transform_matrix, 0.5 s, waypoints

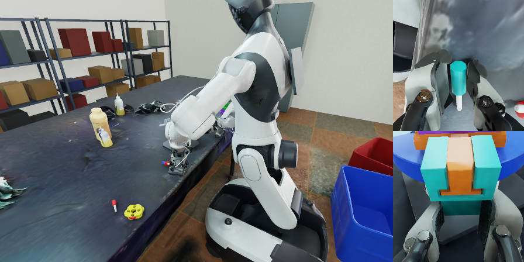R 324 23 67, 57 81 -14, 82 -58 -1, 34. L 220 350 6, 0 2 -100, 92 39 0, 14. Camera -279 985 684, 46 -75 -47, -85 -53 0
right matrix: 0.087 0.817 0.570 0.324 0.108 -0.576 0.810 0.023 0.990 -0.008 -0.139 0.067; gripper: 0.034
left matrix: -0.389 0.921 -0.003 0.220 0.921 0.389 0.016 0.350 0.016 0.003 -1.000 0.006; gripper: 0.014

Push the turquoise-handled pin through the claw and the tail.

right gripper: 0.000
left matrix: -0.389 0.921 -0.001 0.219 0.921 0.389 0.008 0.348 0.008 0.002 -1.000 0.033; gripper: 0.000
